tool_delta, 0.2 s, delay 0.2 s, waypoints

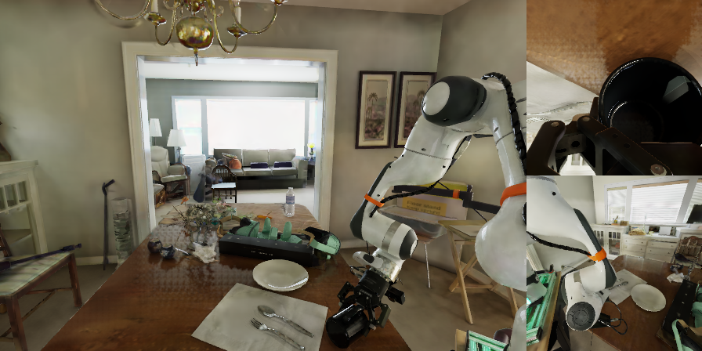R 258 556 648, -60 69 -41, 57 0 -83, 83. Camera 592, 0 18 98, 100 -1 0

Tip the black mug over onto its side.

R498502501500499500505
